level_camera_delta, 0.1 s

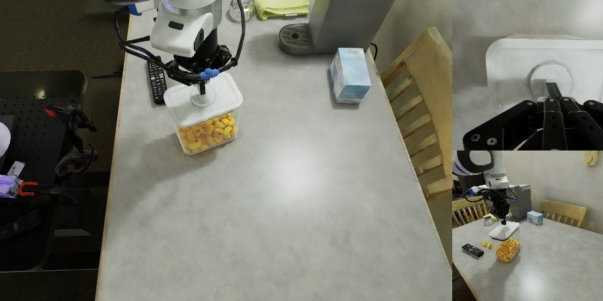R -51 494 397, 0 100 0, 91 0 40, 0. Camera 691, 0 89 45, 100 0 0

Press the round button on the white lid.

R501508502500500500501
